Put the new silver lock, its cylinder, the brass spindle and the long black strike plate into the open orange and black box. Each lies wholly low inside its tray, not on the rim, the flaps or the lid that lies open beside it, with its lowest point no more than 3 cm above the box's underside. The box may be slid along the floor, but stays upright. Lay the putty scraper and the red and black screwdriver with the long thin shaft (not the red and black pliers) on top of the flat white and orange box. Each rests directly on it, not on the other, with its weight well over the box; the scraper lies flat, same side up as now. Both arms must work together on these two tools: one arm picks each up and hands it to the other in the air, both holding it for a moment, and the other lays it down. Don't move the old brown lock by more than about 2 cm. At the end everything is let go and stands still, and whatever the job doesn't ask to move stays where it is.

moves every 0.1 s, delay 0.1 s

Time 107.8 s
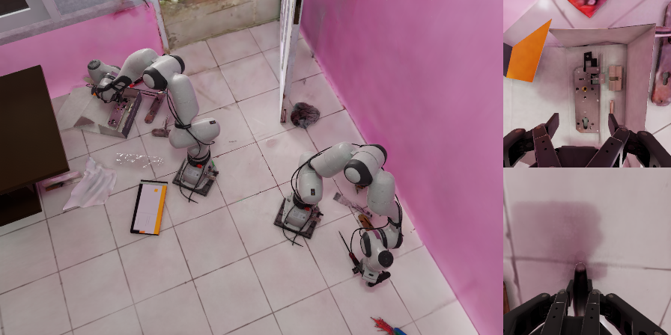C564 R639999381492599513411499455025e619896450 L306999612499600503597501476079e405901570

R482459506 L521463455495492499500
R479457503 L526472445495491499500
R480459503503501498490 L529480444496490499500
R480465503504501498490 L530487447497490499500
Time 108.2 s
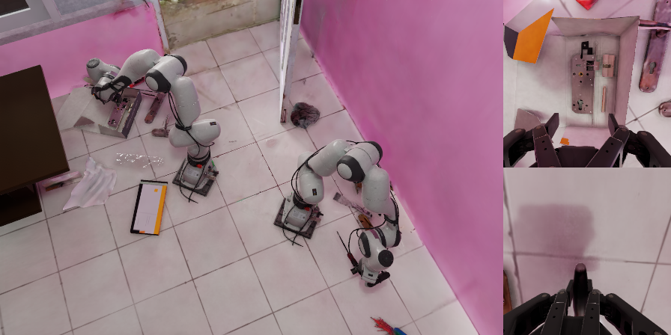C564 R635999379490599512411497454025e613892451 L309999603499600500598501480079e409895564

R484474505504501498490 L524492460498492500500
R483480502504500499490 L520493463498493501500
R481483497503499500490 L518493462498492502500
R478485492503499501490 L518493457497491502500
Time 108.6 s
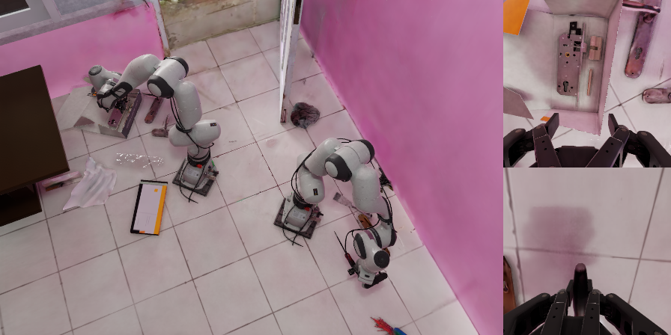C564 R629999376493599513411499454025e601886450 L317999588501600497599498488079e413888552

R481487493503499501490 L514492465498492502500
R480489489503498501490 L514491465499492502500
R478489484503496501490 L514491463499492503500
R475489479503496501490 L515491459499492503500
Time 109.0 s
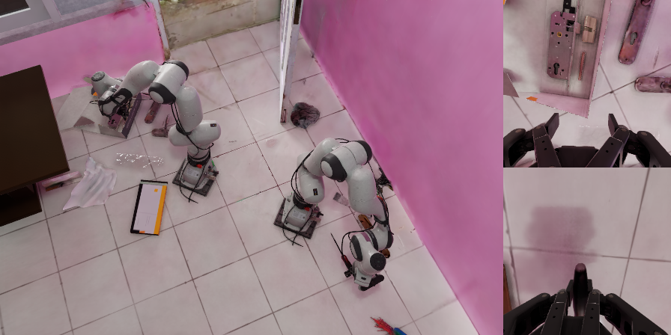C564 R625999373493599513412499453025e598886449 L322999576502600495600498494079e415884542

R477490481503496501490 L512491467500493503500
R475492480502496502490 L513491467501492502500
R474494480502496502490 L512490463500491503500
R472495478502495503490 L512490457499490503500
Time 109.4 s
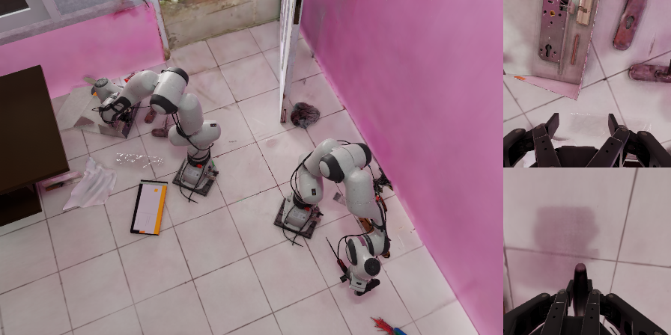C564 R619999367494599513413501451025e597886447 L328999565502600493600498499079e417882528

R476496482502496503490 L509490463500491503500
R475497483502496503490 L511490462500491502500
R474497484503496503490 L512489460499491502500
R471497484503496502490 L514489454498490502500
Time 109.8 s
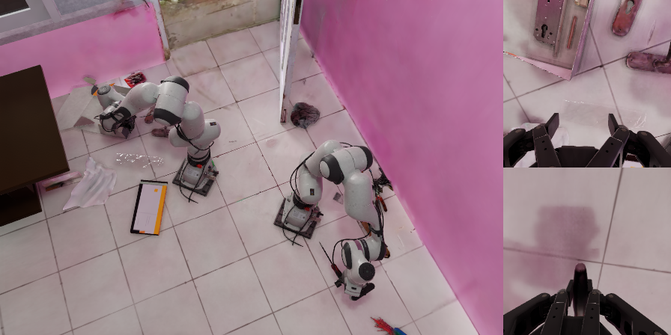C564 R611999361493599512415500448025e597886445 L332999555502600493600499505079e420882515

R476497487503496502490 L510489461498491501500
R474497489503496502490 L511488459497491501500
R473497491503496502490 L512488456497491501500
R469497491503496502490 L513489451495490502500
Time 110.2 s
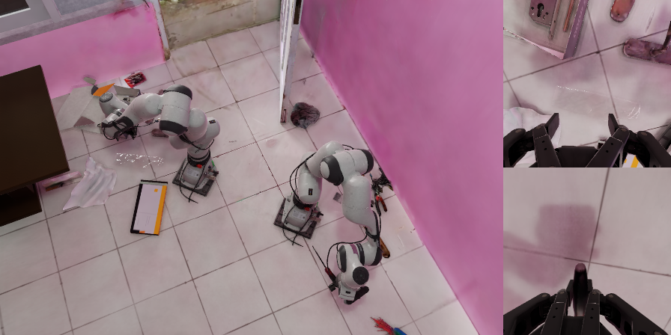C564 R604999358492599512416500445025e598887443 L337999544503600494599498510079e426883505

R473496493502497502490 L510490458496491502500
R470496493502497502490 L511489456496490502500
R467495493502496502490 L512489453496490501500
R463495492502495502490 L514489448495489501500
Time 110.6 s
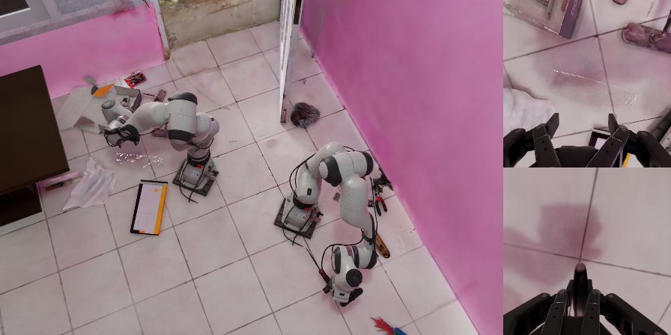C564 R597999356492599513417500444025e597887442 L342999534503600493599498516079e433885497

R467495493502496502490 L510490455495491501500
R466495494502496502490 L511490454495490501500
R465495495501495502490 L513490452495490501500
R463495495501495502490 L514490446494490501500
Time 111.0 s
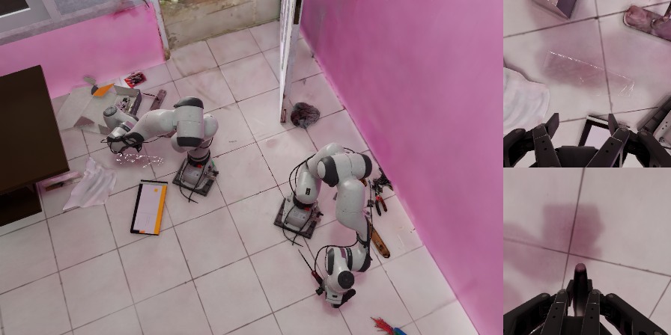C564 R589999354491599513419501442025e596887440 L346999524504600492598498521079e440887493

R468495496501496502490 L511490453495491501500
R467496498501496501490 L512490452495491501500
R466496498501495501490 L514490450495491501500
R463496499501495501490 L516491444494490501500
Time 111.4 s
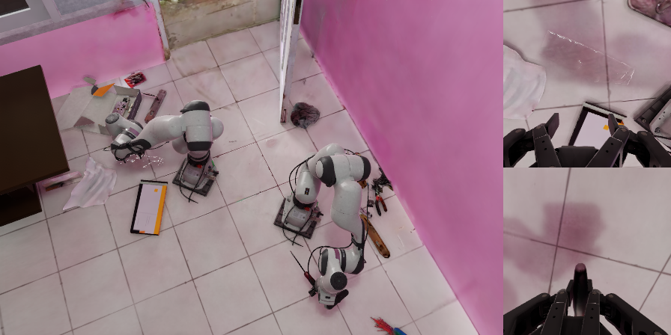C564 R580999353490599513421500439025e594887439 L351999512505599491596498529079e449889489

R468497499500496501490 L513491451495492501500
R468497501500496500490 L514491450495492500500
R467497502500495500490 L515491448495492500500
R465497503500495500490 L518491442494492499500
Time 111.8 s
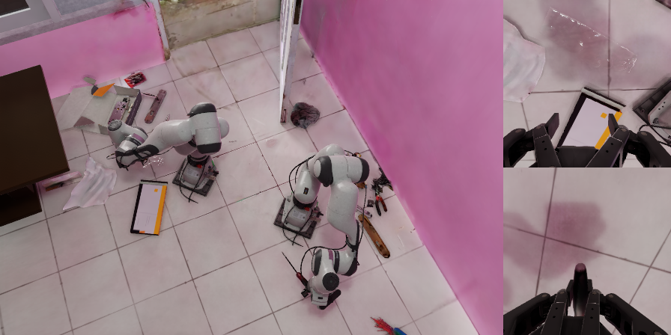C564 R571999352489598513423500436025e592887438 L355999501505599490594499535079e457892489

R471498503500496499490 L515492448495493499500
R471498505500496499490 L518493448496493499500
R470497505500495499490 L521493447496492499500e525512500
R466497506500495499490 L525493443495492498500e527512502
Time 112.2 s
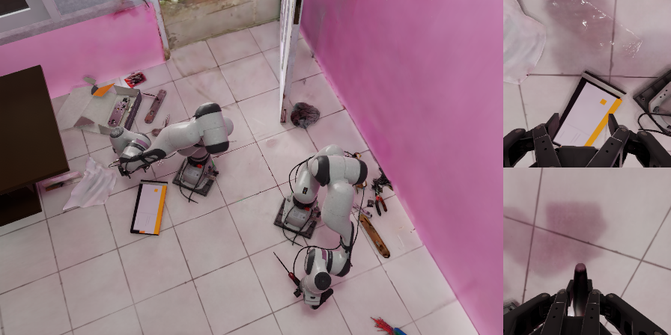C564 R562999353487598513425499434025e590887438 L360999490506599488591499541079e464894490

R472497506500496498490 L521493451496493499500
R471498506500496498490 L524493451496493499500
R470498506500496498490e483496503 L527493450496492499500
R467498507500495499490 L532494447496491498500
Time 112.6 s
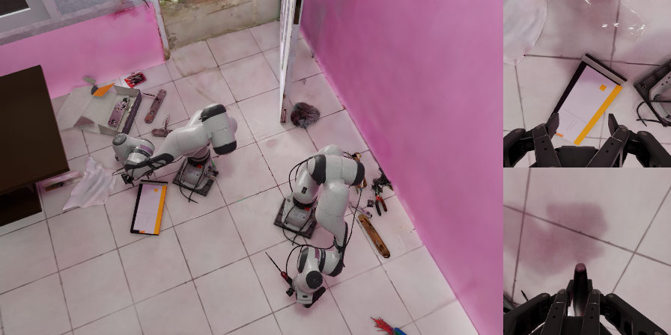C564 R553999354487598513427500432025e587886437 L365999480507599487589500546079e471896491

R472498506500496499490 L527494453496492498500
R472498507500495499490 L529494452496492498500
R471498506500495499490 L531494451496492498500
R467497507500495499490 L535493447495492497500
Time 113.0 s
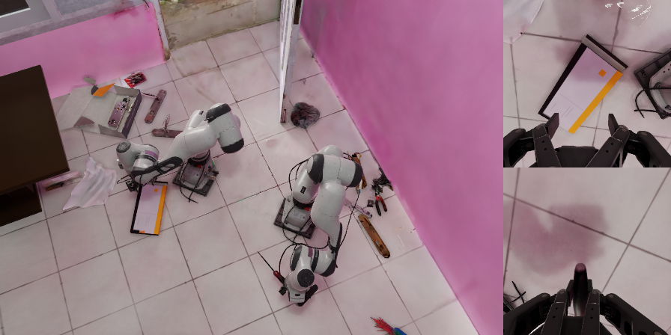C564 R545999355487598513429500430025e585886437 L372999470508599487586500552079e477899494

R472498506500496499490 L531493452496493498500
R470498506499496499490 L532492451496492498500
R470498506499495499490 L533492448496492497500
R467498506499495499490 L537492444496491497500
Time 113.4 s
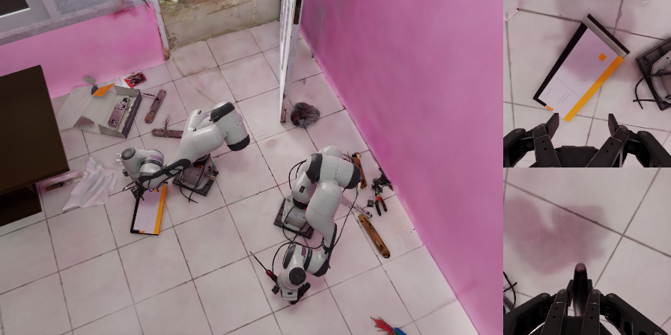C564 R537999357487598513431500428025e583886436 L379999463509599486583500556079e482900497

R472498506500496499490 L532491449496492497500
R471498506500496499490 L534491447496492497500
R470497505500495500490 L536491446495491496500
R467497504500495500490 L539491442495491495500
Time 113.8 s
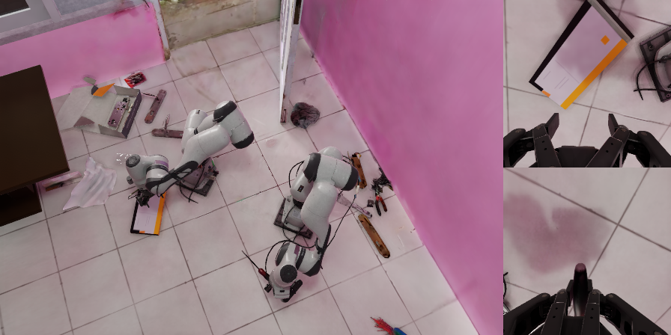C564 R528999359487598512433500426025e581886435 L386999452510598486579500561079e485902500

R473497503500496500490 L535491448496492496500
R471497503500496500490 L537491447496492495500
R469497501500495501490 L540491445496491495500
R466496501500495501490 L544491441496490494500
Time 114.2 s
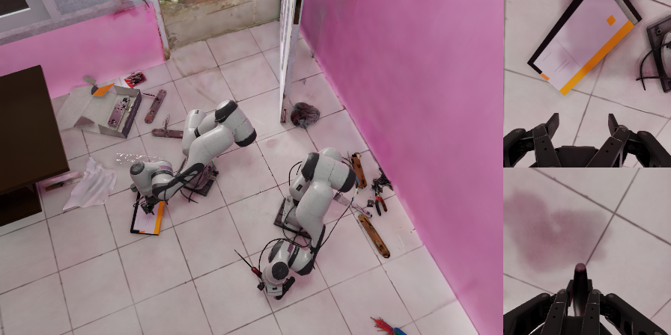C564 R520999361487599511435500424025e579886435 L393999443511598485576501565079e487903502

R470496500500496501490 L540491447496492494500
R469496500500496501490 L541492446496492494500
R468497500500496501490 L543492444495491493500
R465497500501496501490 L547492441495490493500e484486500
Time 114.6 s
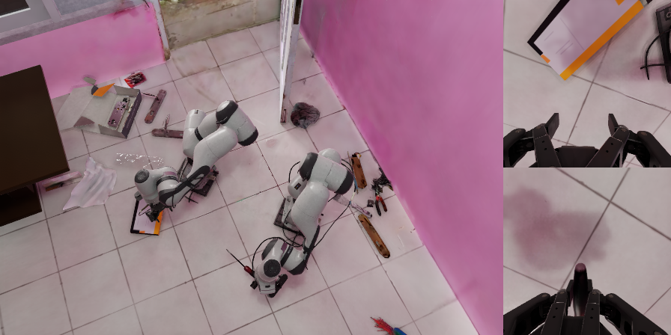C564 R511999362487599510438500421025e576886434 L400999433512598486572501570079e488903503

R470498500501497501490 L543491446496491493500e483485500
R469498500501496501490 L544491445495491493500
R468498500501496501490 L544491443495491493500
R465498500500496501490 L546491440495491494500
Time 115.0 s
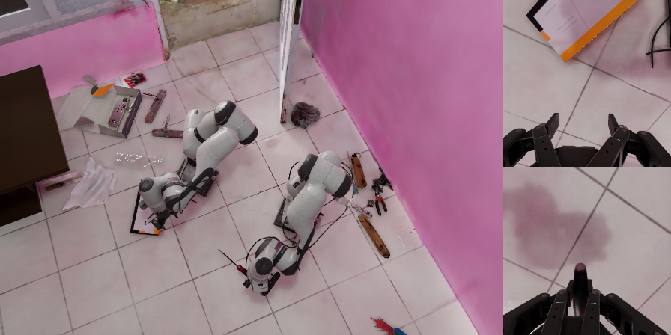C564 R503999364487599510441500419025e575887431 L408999424515598486567500574079e487902503

R469498499500497501490 L541491445495492494500
R468498500500497501490 L541490444495492494500
R467497500501496500490 L542489443495492493500
R465497500501496500490 L545489439495491493500
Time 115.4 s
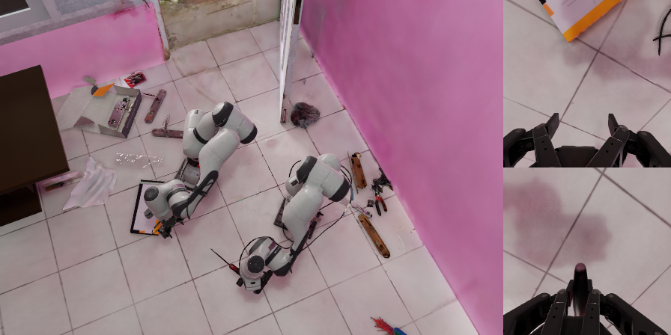C564 R495999365486599509443500418025e573889429 L416999415517598487562500578079e485902502

R469498499501496500490 L540489445495493493500e477487488
R469498500501497500490 L542488444494492493500e477487487
R469498500501496500490 L544487443494492493500
R466498501501496500490 L548486440495491492500
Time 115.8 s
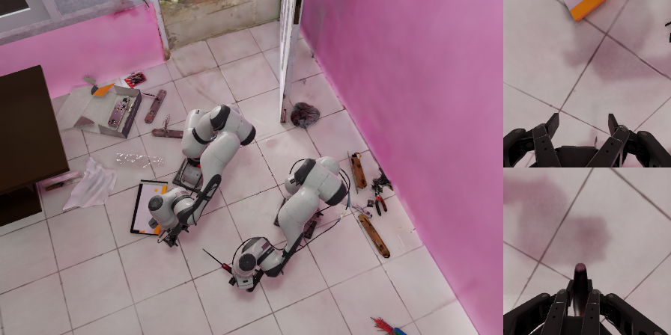C564 R487999366486599509445499416025e571890426 L422999406518598488558499581079e484901499

R471498500501497500490 L544485446495492493500
R470498501501497500490 L546485447495493493500
R469498500501497500490 L549484448495494493500
R467497500501496500490 L555484447495494493500
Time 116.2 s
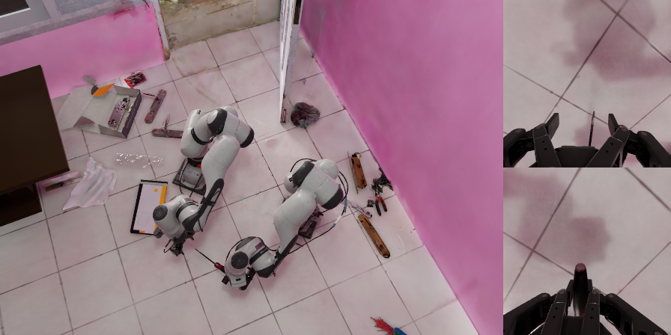C564 R479999367485599508448499415025e569891423 L429999396520597488554499584079e481901495

R472498500501497500490 L550484452495494493500
R478493500501497499490 L553483454495495494500e490497491
R484488499 L555483455495496494500e492498492
R488485498 L557483456495497494500
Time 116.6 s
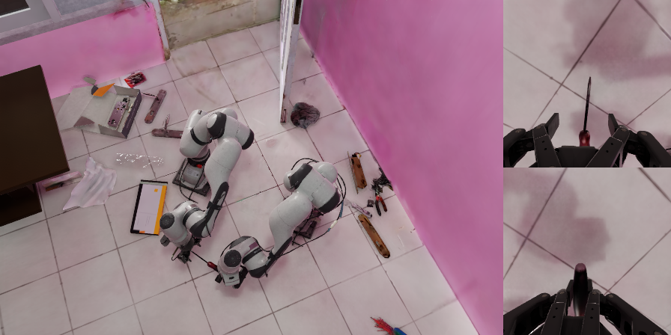C564 R470999369484598508451498413025e566893421 L439999387522597488550499586079e481903492

R490484498 L556482459495497494500
R493487500 L544482465496498494500
R495484502 L533482471496498494500
R497481503 L525483475496498495500
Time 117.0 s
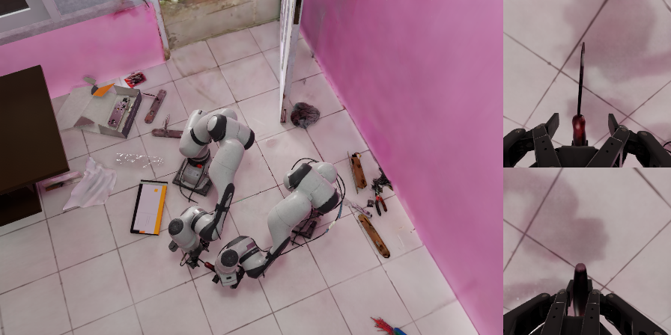C564 R467999368483598507451498413025e565893421 L448999382522597489550499587079e482903491

R499478503 L522483478496498495500
R500480503 L522483479496497495500
R502480503 L523483479496497495500
R503482503 L522485482496497495500
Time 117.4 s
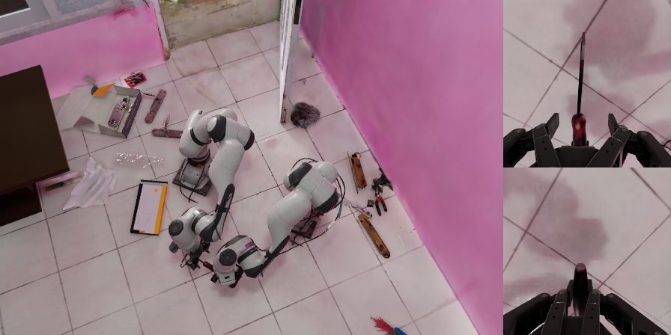C564 R466999367484598507451498413025e565893422 L449999380523596487550499587079e482904491

R503482504 L516489488497498496500
R504482504 L510493495499499497500
R504481504 L504497500
R504482504 L501499503
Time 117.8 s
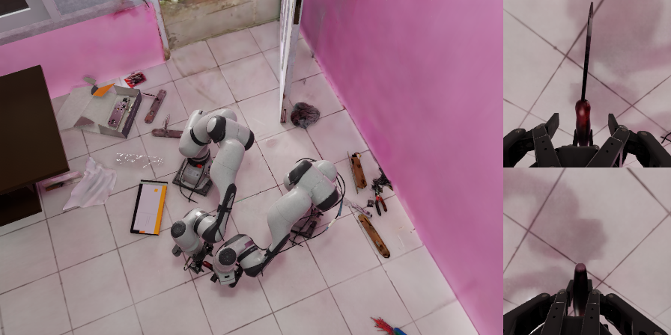C564 R466999367484598507452498412025e565892424 L454999375525595485548501588079e481904490

R503485504 L500500503
R503488504 L500500503
R503490504 L500501503
R503491504 L500502503
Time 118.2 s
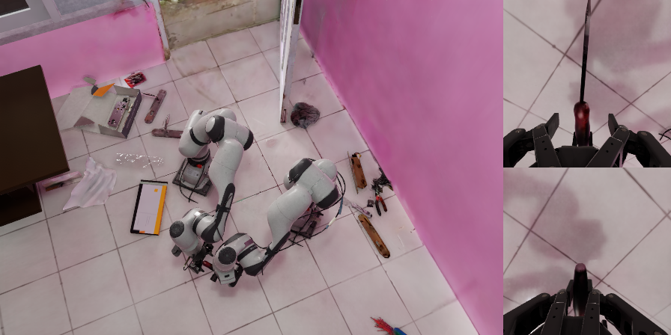C564 R466999367484599507453498412025e565891425 L454999375527595485548500587079e480903490

R503492504 L499502502
R503493503 L499502502
R502495501 L499501502
R501497501 L498501502
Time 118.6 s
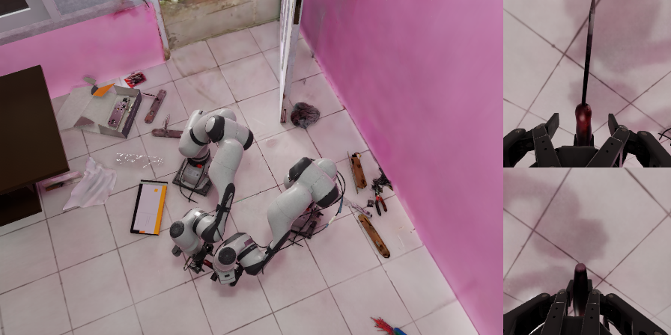C564 R467999368485599508452500412025e565890426 L454999375527595485548500588079e480903490

L498501502
L499501502
hold
hold
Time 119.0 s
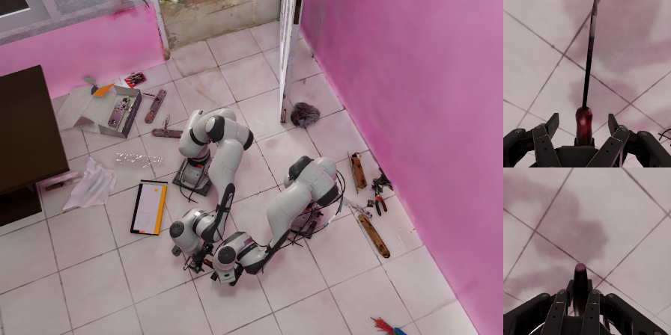C564 R467999368485599508451500413025e565890427 L454999376527595485548500587079e480903490

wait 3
L498499500
L497499500
L497499500500500500460
L498500500500500500460
L499500500500500500460
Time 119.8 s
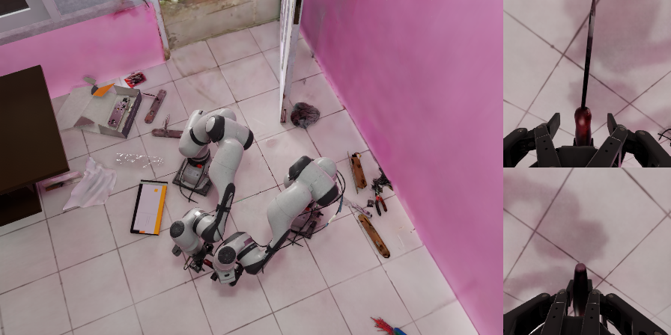C564 R467999368485599508451500413025e565890427 L454999376527595485548500587072e480903490

L499500500500500500460
L499500500500500500460
L499500500500500500460
L500500500500500500462
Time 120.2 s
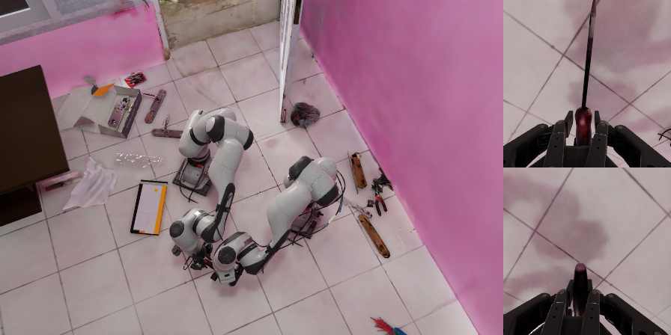C564 R467999368485599508451500413025e565890427 L454999376527595485549500587038e480903490

L500500500500499500472
L500500499500499500474
L500500499500499500474
L500500499500499500474
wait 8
R500500499500500500525
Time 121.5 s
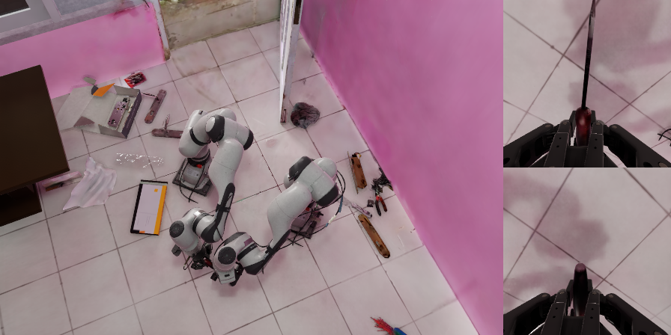C564 R467999369485599508451500413025e565890427 L454999376527595485548500587026e480903490

R500500499500500500525
R500500499500500500525
R500499499500500500517
R513499492500500500508 L495499503
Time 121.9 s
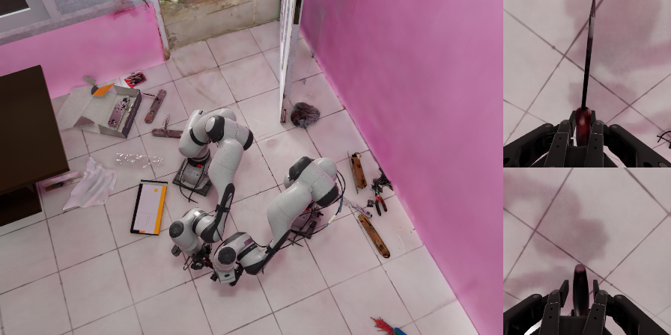C564 R467999369485599509451500413047e565890427 L453999376527595486547500588026e480903490

R526500486 L488499507
R539500481 L481499511
R547501481 L476499515
R550501485 L474499519
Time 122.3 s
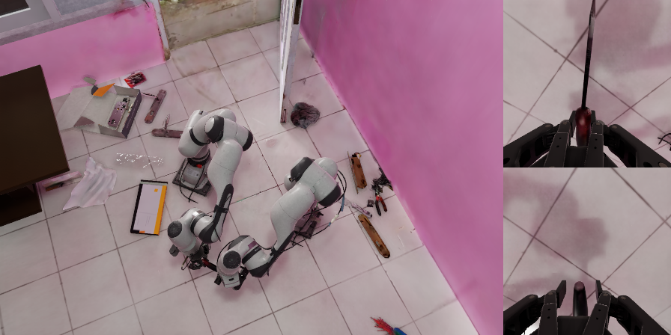C564 R473999363484598509452500413051e567890427 L450999376526595486547501588026e479903490

R539501493 L481498517
R540501497 L482499520500500498490
R542502498499501498500 L481499521500498498490
R548502497 L478500524500497498490
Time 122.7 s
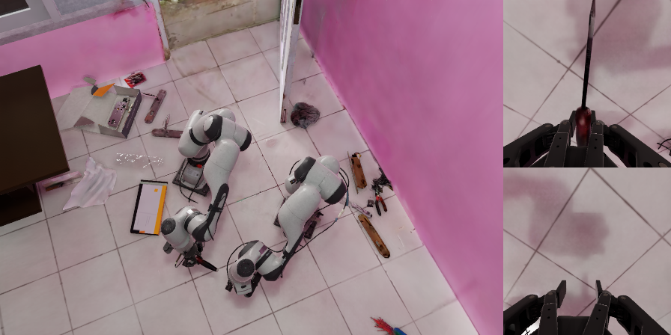C564 R484999358483598510452500413051e571889428 L443999379525596486547501588026e478902490

R542502498 L483500522500498498490
R543503497499500498500 L485501522500495497490e484485508
R544504497 L487501523500493497490e482485508
R548505496499501499500 L485502525500491497490
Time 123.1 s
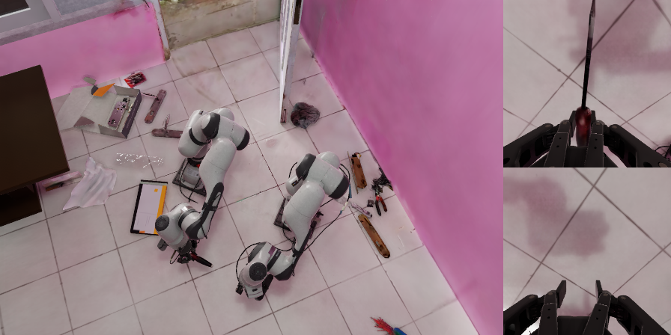C564 R495999355482598510451500413051e573887432 L437999384526596487543501591026e476900490

R540504498 L488501521500493497490
R542504497 L489502521500493497490
R543504497 L490503521500492497490
R547504496499501498500 L489504523501491498490
